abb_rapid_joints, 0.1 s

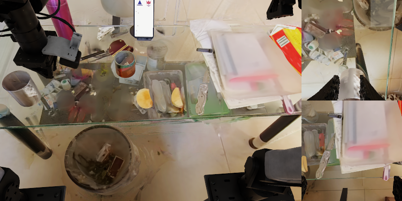R joints -14 77 99 -84 -5 -12, 275 -331 307, 48 -3 -88, -3 -100 1, 94. L joints -13 97 82 -75 0 83, 296 211 128, 0 0 -100, -99 11 0, 25. Camera -82 0 558, 54 -8 -84, -8 -100 5
T_ROB_R: MoveAbsJ [-14.3,76.7,99.1,-83.9,-5.3,-11.6], vmax, fine, tool0;
T_ROB_R: g_MoveTo 94.0;
T_ROB_L: MoveAbsJ [-13.1,96.6,81.7,-74.6,0.1,82.6], vmax, fine, tool0;
T_ROB_L: g_MoveTo 24.6;

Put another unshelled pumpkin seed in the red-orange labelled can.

T_ROB_L: MoveAbsJ [-19.4,102.1,80.7,-68.5,0.1,75.5], vmax, fine, tool0;
T_ROB_L: g_MoveTo 25.6;
